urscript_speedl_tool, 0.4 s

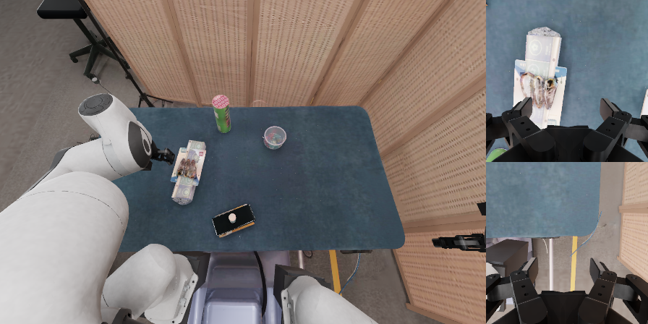R 542 550 1, 0 100 0, 100 0 -1, 64. L -315 648 273, -2 100 2, -100 -2 2, 85. Camera 854, -1 92 39, 100 1 0

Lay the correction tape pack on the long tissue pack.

speedl(in_tool([0.000, 0.000, 0.000, 0.00, 0.00, 0.00]), a=5) # right
rq_move(65) # right
speedl(in_tool([-0.001, -0.002, 0.003, -0.01, 0.01, 0.00]), a=5) # left
rq_move(0) # left
